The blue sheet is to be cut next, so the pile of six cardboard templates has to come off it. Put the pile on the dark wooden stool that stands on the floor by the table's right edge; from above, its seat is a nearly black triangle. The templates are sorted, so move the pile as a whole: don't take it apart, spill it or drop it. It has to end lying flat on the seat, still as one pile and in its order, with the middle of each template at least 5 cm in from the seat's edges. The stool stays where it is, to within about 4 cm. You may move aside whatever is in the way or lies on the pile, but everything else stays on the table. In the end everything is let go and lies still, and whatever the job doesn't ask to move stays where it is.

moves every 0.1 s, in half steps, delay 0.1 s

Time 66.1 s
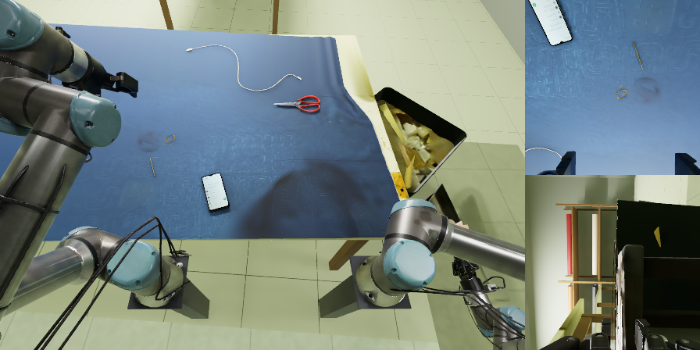C558 R721801342492500600500600500025 L410628388502586550400503499087

R501500488500500500474
R502500494
R501500496500500500482
hold
hold
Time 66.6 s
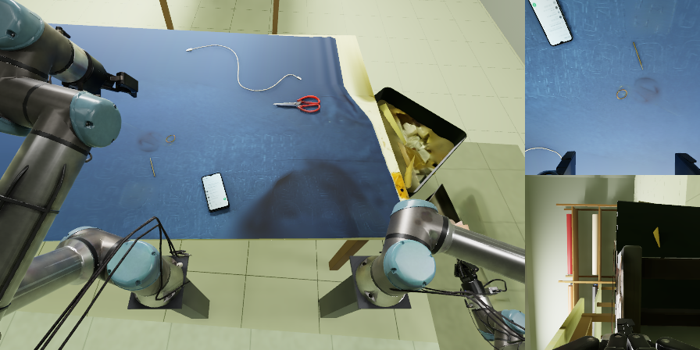C558 R721801340492500600500600500000 L410628388502586550400503499087

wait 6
R499500512
R498500522
R498500520
R499500525
R499500527
R499500527
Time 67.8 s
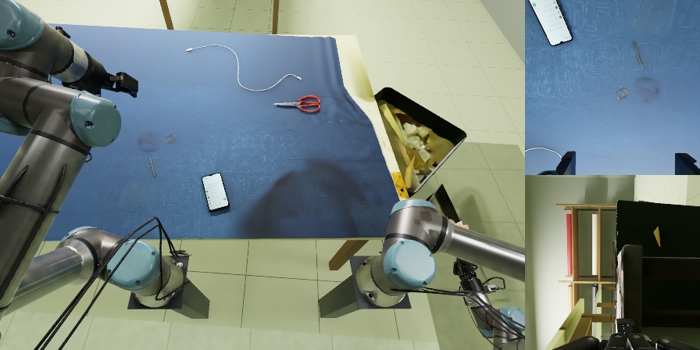C558 R721802342492500600500600500000 L410628388502586550400503499087

R498500529
R499498527
R499498525
R500498523
R501498517
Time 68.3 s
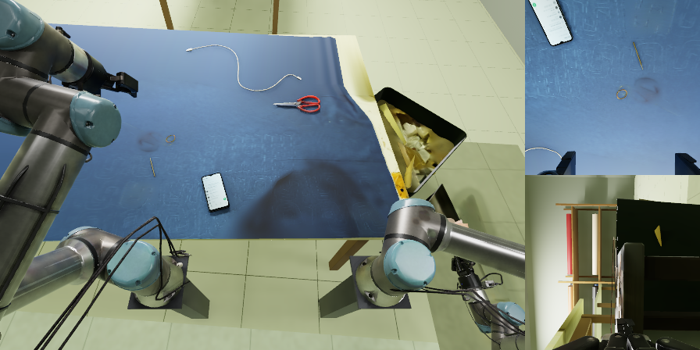C558 R720802347492500600500600500000 L410628388502586550400503499087

R502498515
R502498513
R502498513
R502498513
R501498513
